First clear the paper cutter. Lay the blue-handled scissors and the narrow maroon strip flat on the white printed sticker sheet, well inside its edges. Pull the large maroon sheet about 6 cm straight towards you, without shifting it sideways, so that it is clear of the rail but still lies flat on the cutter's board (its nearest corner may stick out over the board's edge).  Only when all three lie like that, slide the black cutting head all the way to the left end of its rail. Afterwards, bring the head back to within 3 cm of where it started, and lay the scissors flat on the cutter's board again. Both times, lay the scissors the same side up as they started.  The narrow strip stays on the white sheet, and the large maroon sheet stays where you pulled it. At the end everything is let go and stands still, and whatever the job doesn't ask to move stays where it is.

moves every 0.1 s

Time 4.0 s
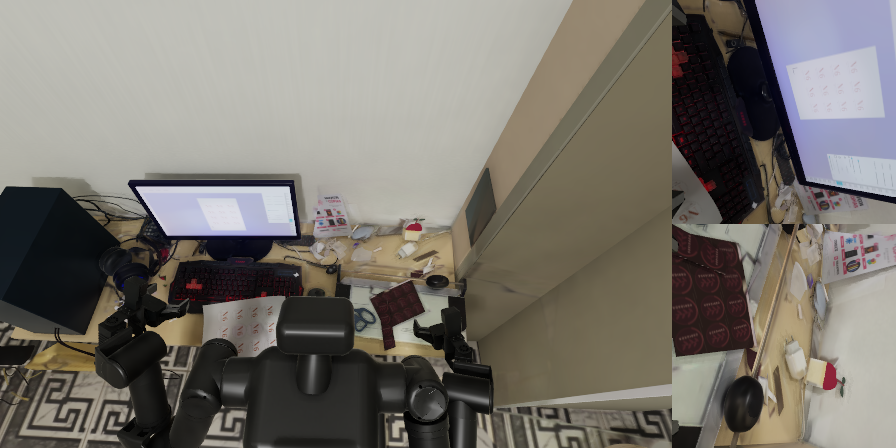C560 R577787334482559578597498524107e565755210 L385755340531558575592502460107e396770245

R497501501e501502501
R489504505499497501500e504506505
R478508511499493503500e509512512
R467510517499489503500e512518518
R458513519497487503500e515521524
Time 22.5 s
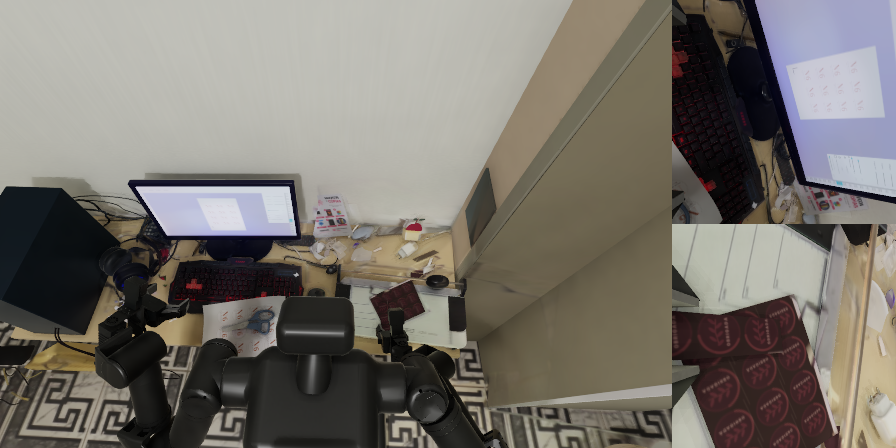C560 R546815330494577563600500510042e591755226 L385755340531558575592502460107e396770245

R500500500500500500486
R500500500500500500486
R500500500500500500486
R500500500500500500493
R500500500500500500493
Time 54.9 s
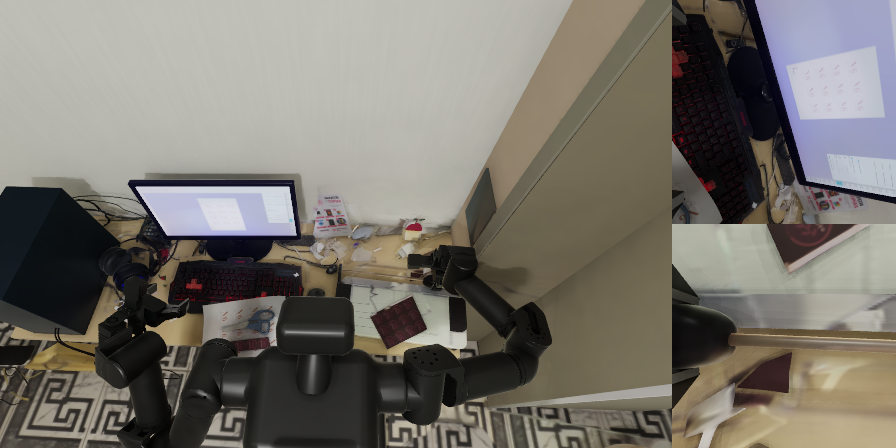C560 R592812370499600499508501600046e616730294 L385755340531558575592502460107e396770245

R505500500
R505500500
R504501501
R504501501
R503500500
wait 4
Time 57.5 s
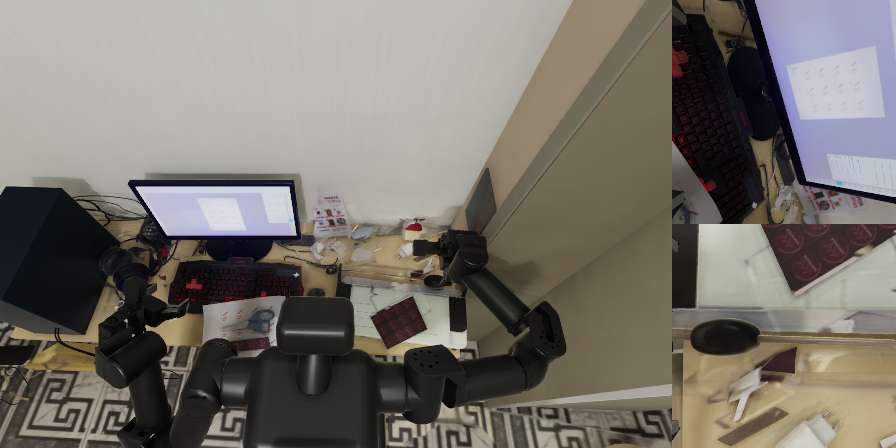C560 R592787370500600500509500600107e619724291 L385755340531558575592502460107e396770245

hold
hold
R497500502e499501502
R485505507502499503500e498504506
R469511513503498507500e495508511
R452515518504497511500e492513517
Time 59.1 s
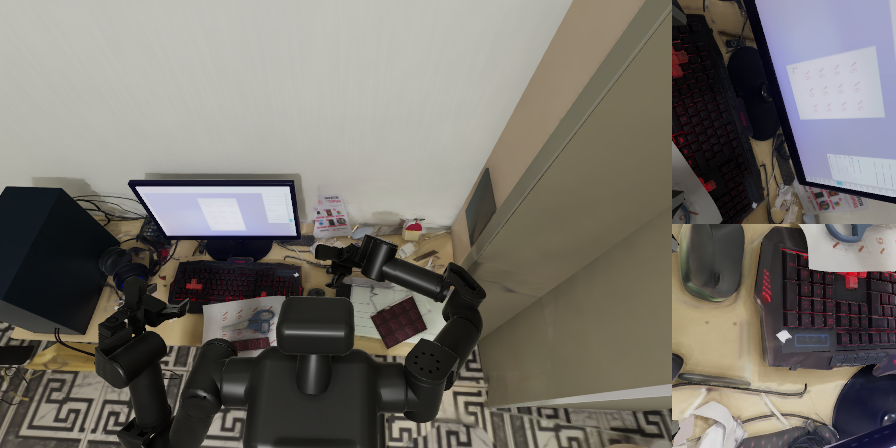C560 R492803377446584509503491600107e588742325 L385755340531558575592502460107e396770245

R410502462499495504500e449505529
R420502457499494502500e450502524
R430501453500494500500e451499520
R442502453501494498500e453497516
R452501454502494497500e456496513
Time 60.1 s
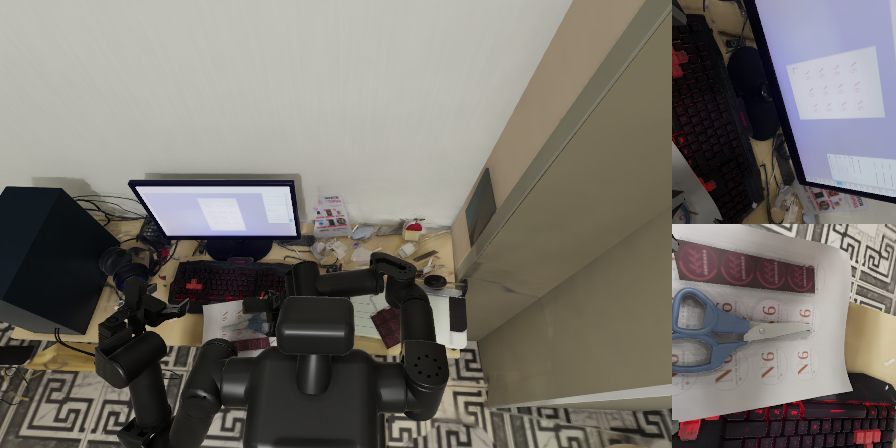C560 R440805335447585502486489598107e547741338 L385755340531558575592502460107e396770245

R498500497e496499501
hold
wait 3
R493515500e494505498
R482544501500501501500e484513494
R483555498499500501500e482515492
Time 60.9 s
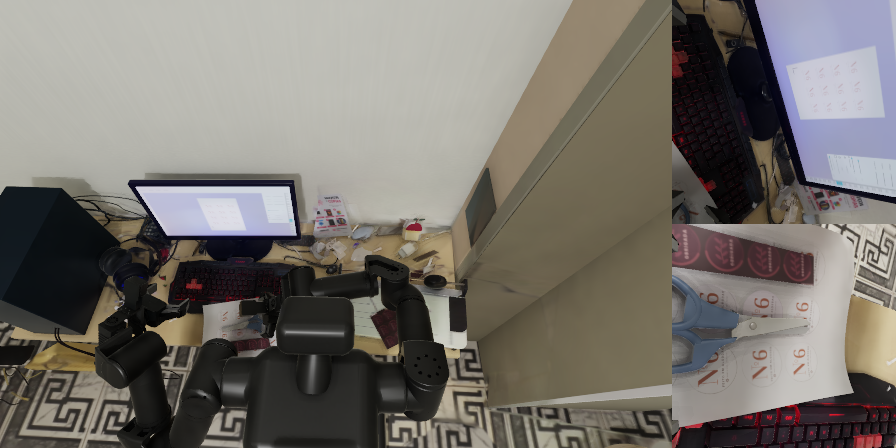C560 R436811336446584504486486598107e543743337 L385755340531558575592502460107e396770245

R495536495e491510494
R500512497
R500502498
R500502498
R500502498
R500502498
hold
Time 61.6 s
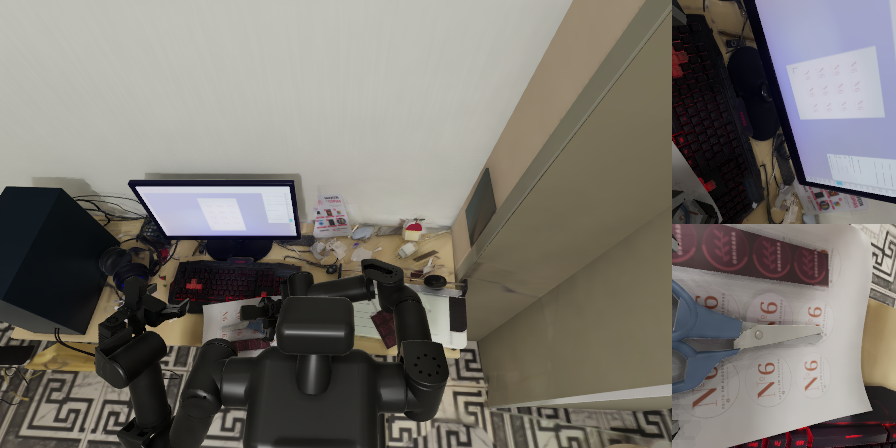C560 R434819335446584503485487598107e541745336 L385755340531558575592502460107e396770245

hold
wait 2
R500500500500500500491
R500500500500500500491
R500500500500500500482
R500500500500500500482
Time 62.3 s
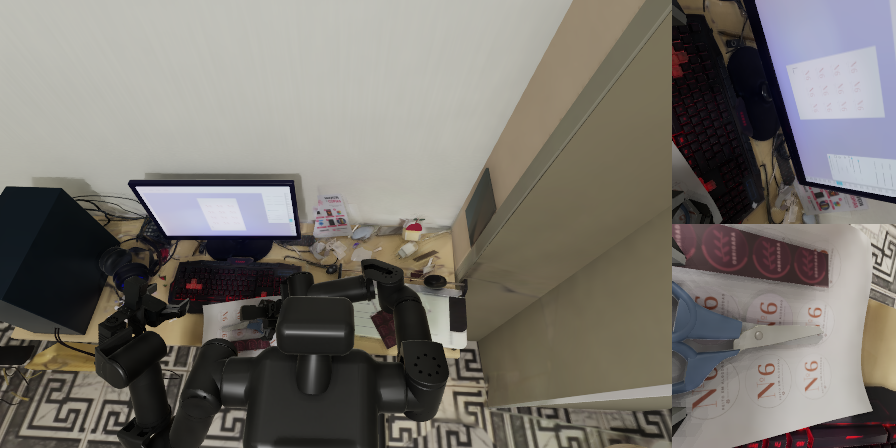C560 R434820335446584503485488598091e541745336 L385755340531558575592502460107e396770245

R500500500500500500482
R500500500500500500482
R500500500500500500482
R500500500500500500491
R500500500500500500491
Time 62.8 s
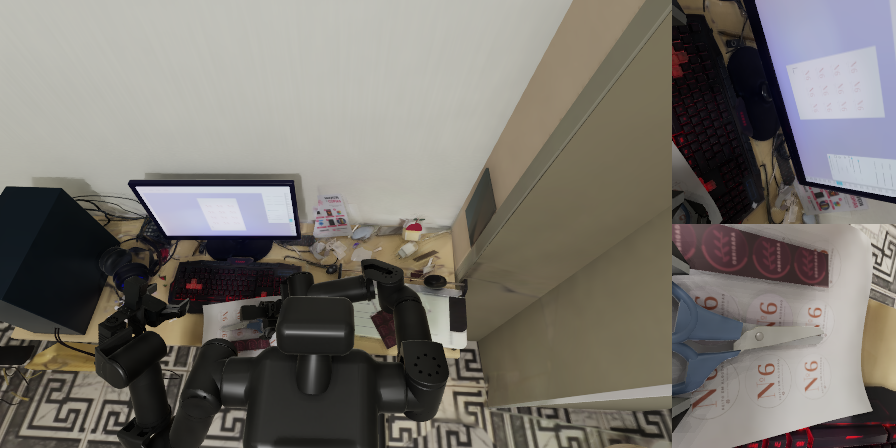C560 R434820335446584503485488598086e542745336 L385755340531558575592502460107e396770245

R508477499500500500491
R516454499
R510461504
R502483507
R501498502
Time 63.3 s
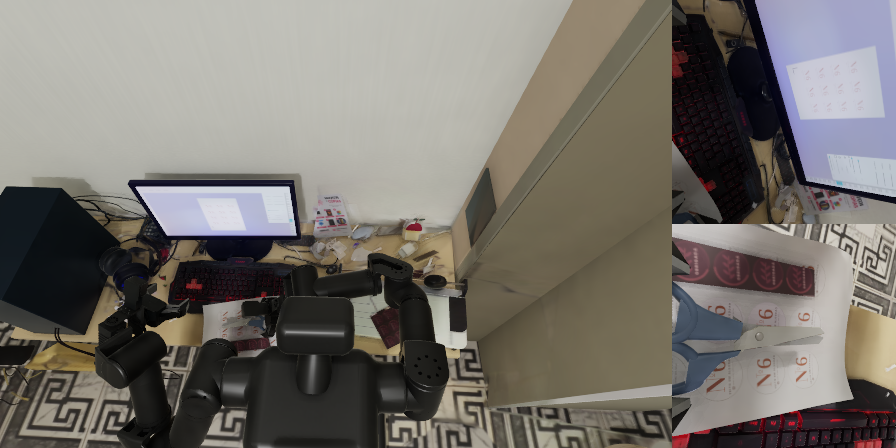C560 R438809334446584502485488598086e545741338 L385755340531558575592502460107e396770245

R501498502
R501498502
R501498502
R501499502
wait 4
R499498499499501501490e501502499
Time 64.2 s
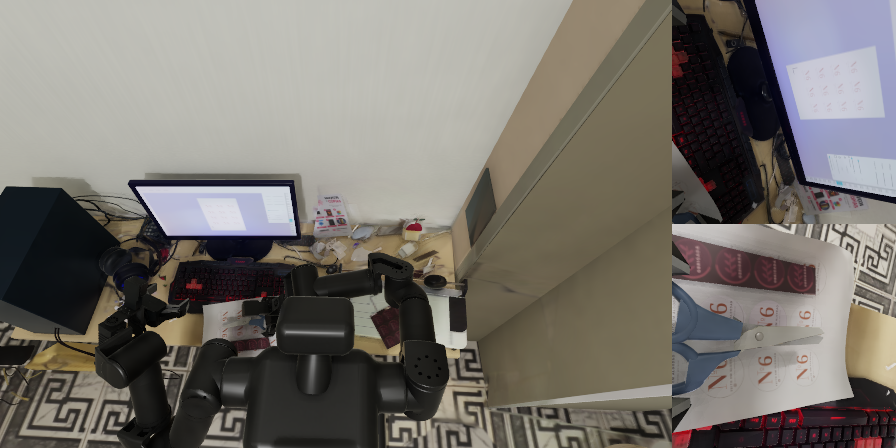C560 R439808334446584503486488598086e546742338 L385755340531558575592502460107e396770245

R496495497498503504490e505508496
R493491494496507508490e511517491
R493488490494511512490e517527485
R495483492492515515490e522534479
R501481497491519516490e526539472
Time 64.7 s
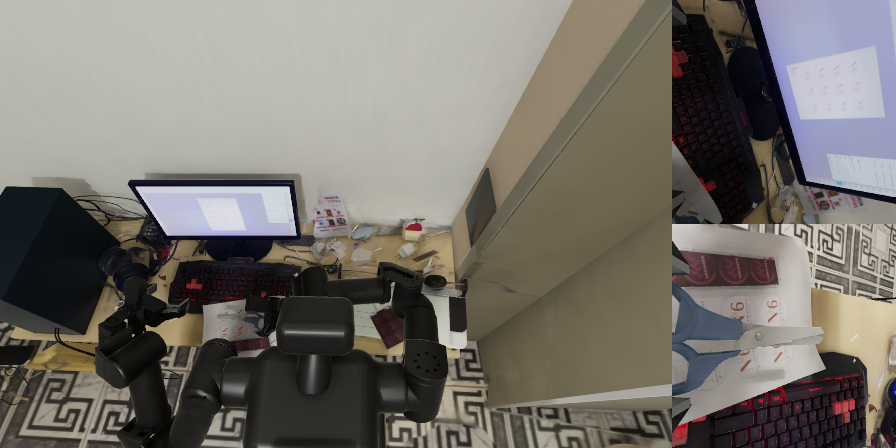C560 R436801334433574509506494600086e554751332 L385755340531558575592502460107e396770245

R510482504491523516490e529541465
R521485509490526514490e532541457
R534490513490529512490e534538451
R547495516490532509490e536534444
R561504514490533505490e536528440
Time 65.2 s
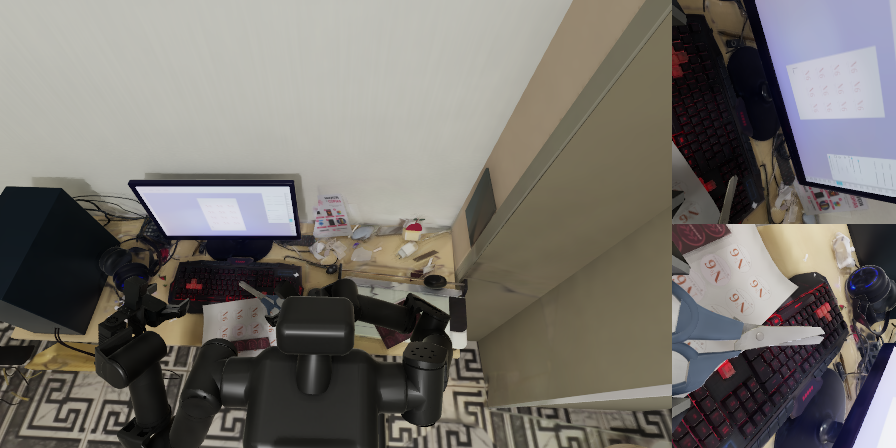C560 R453794343431562536554512584086e571768311 L385755340531558575592502460107e396770245

R571510510490533502490e537521437
R579516503490532498490e536513436
R582518495491530495490e534505438
R581517487492527492490e531498442
R577515481492524490490e528493448
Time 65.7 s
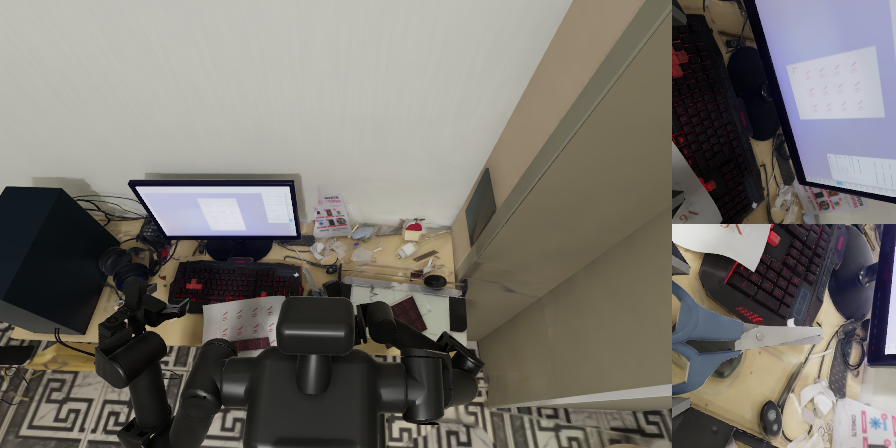C560 R493800345463573558590513542086e589772284 L385755340531558575592502460107e396770245

R569512478493520490490e524489455
R558508477494516491490e521487462
R547506478495512492490e516488470
R534504482496508493490e512490478
R520503488497505496490e507494487
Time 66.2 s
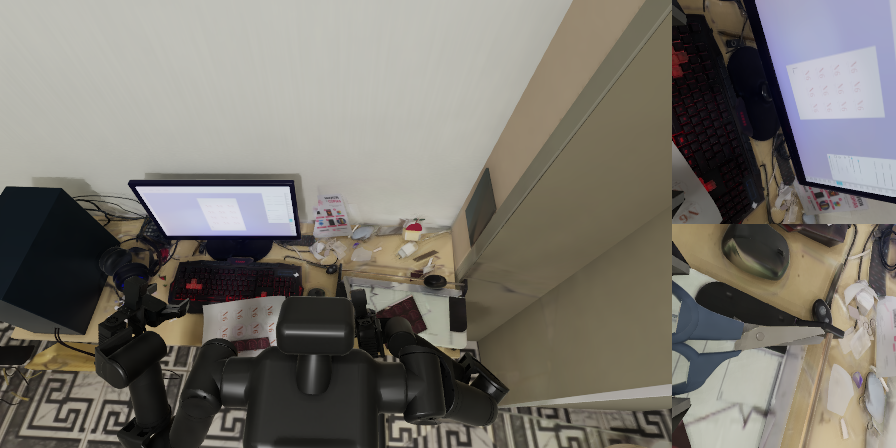C560 R518802338488580558598500520086e598767269 L385755340531558575592502460107e396770245

R507502494e502498494
R502502497
R500501498
R500501498
R500501498
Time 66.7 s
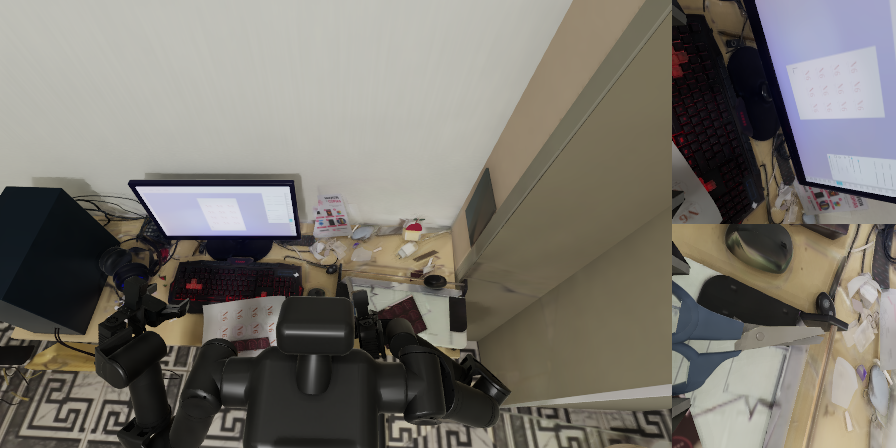C560 R519802337489581558598500519086e598766268 L385755340531558575592502460107e396770245

R500501498
hold
hold
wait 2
R499509501e499501498
R499527502500501500490e498501494
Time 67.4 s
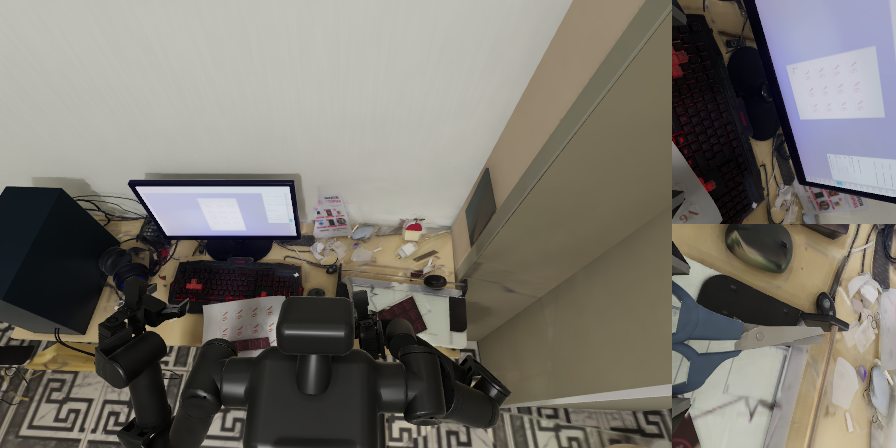C560 R519805338489580559598500518086e598766267 L385755340531558575592502460107e396770245

R499543499e498501490
R499539495e498501491
R500521495e499500496
R500506498
hold
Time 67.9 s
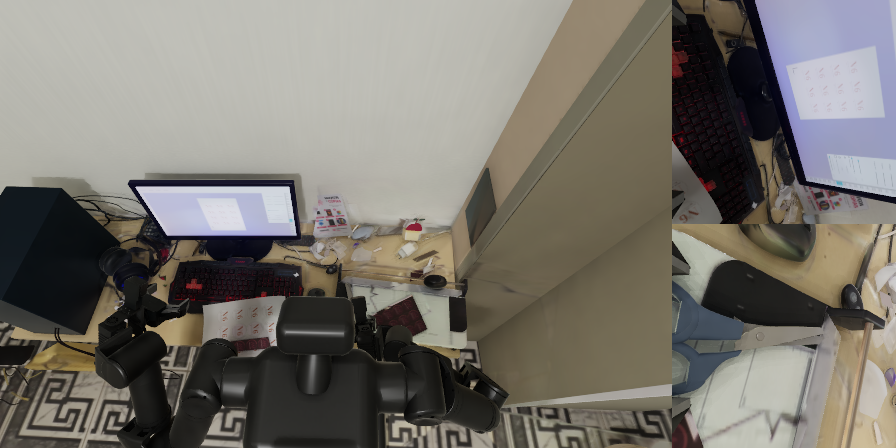C560 R519816337489581558598500518086e598767265 L385755340531558575592502460107e396770245

hold
hold
R500501500500500500522
R500500500500500500522
R500500500500500500517
R500500500500500500505
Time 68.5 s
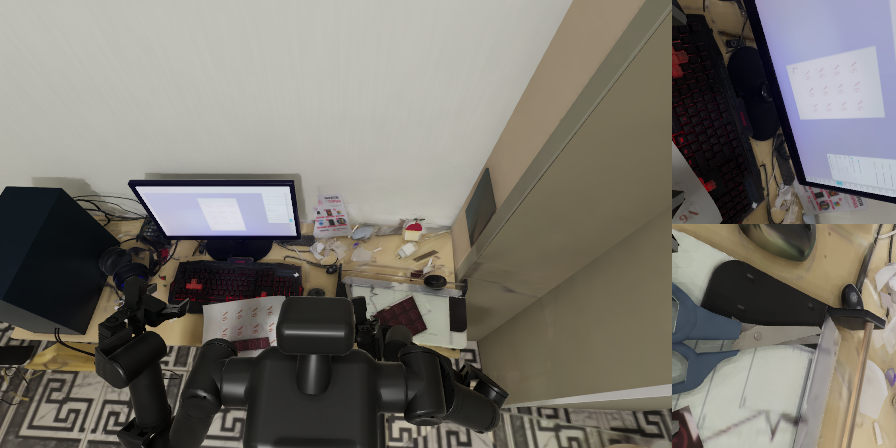C560 R519816337489581558598500518106e598767265 L385755340531558575592502460107e396770245

hold
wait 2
R502475500
R504451500
R503453505
R503470506
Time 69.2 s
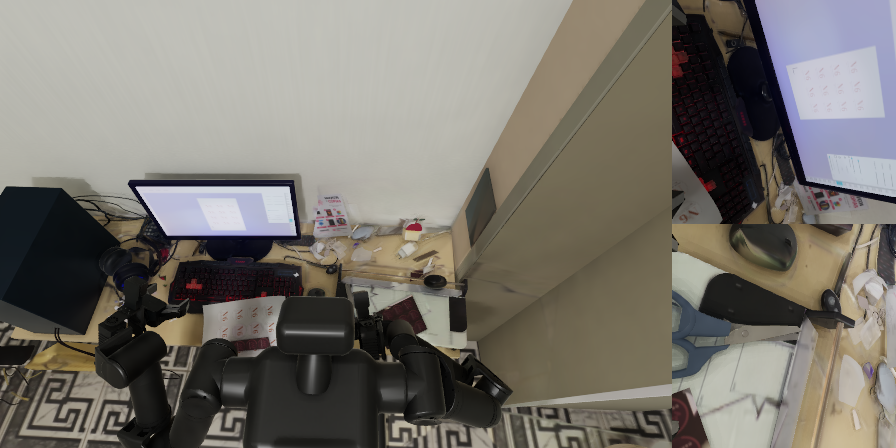C560 R520803336489582557598501517107e599765268 L385755340531558575592502460107e396770245

R501487503
R501494503
R500498502
R500498502
R500498502
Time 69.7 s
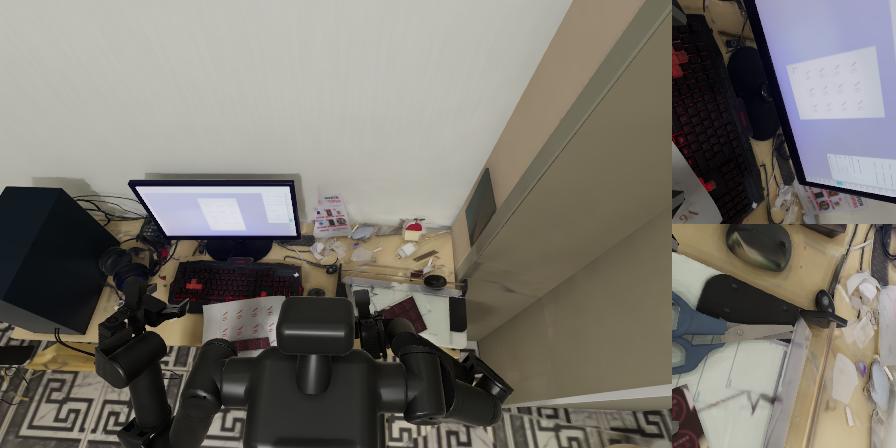C560 R520801337489581557598501517107e600765269 L385755340531558575592502460107e396770245

R500498501
hold
hold
hold
hold
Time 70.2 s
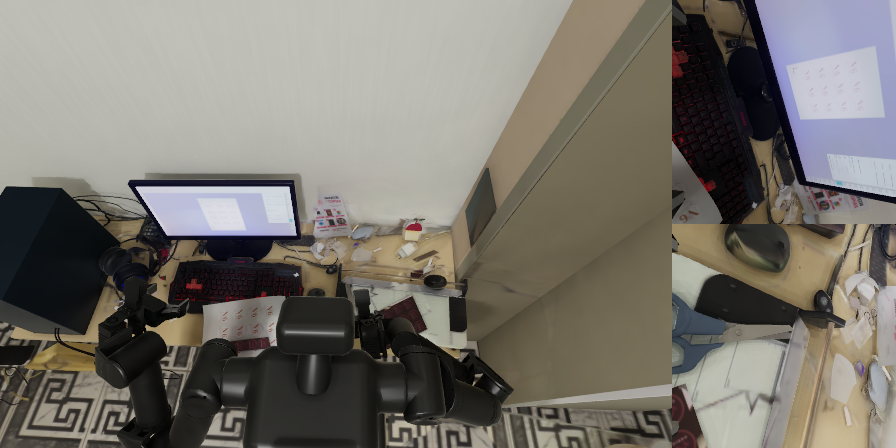C560 R520800337489581558598500518107e600765269 L385755340531558575592502460107e396770245

hold
hold
hold
hold
hold
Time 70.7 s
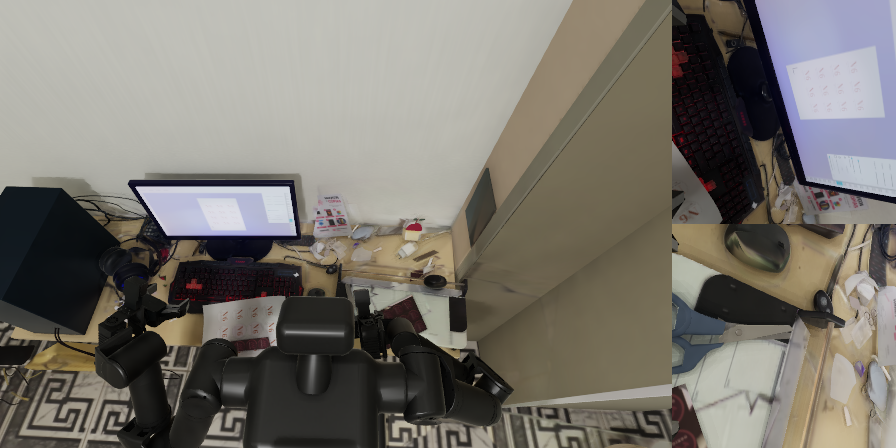C560 R520800337489581558598500518107e600765269 L385755340531558575592502460107e396770245

done
